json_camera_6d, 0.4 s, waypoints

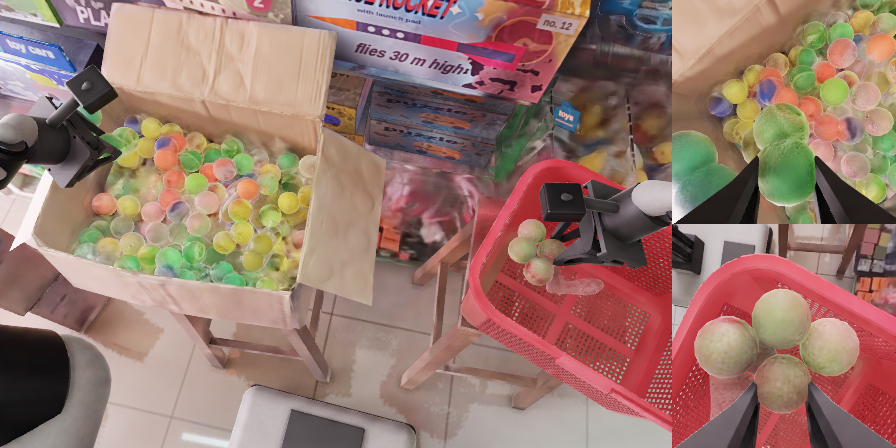R 300 35 656, -40 42 82, 7 -87 48, 29. L -324 -110 691, 29 -9 95, 66 74 -13, 31. Camera 1558, -1 -40 -91
{"right": {"position": [0.300, 0.035, 0.656], "rotation": [-0.916, -0.245, -0.319, 0.065, -0.873, 0.483], "gripper": 0.029}, "left": {"position": [-0.324, -0.110, 0.691], "rotation": [0.697, -0.662, -0.276, 0.656, 0.744, -0.128], "gripper": 0.031}}

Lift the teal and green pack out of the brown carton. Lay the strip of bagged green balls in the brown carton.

{"right": {"position": [0.235, -0.002, 0.592], "rotation": [-0.900, -0.336, -0.279, 0.181, -0.868, 0.462], "gripper": 0.000}, "left": {"position": [-0.329, -0.134, 0.635], "rotation": [0.793, -0.454, -0.406, 0.434, 0.889, -0.146], "gripper": 0.000}}
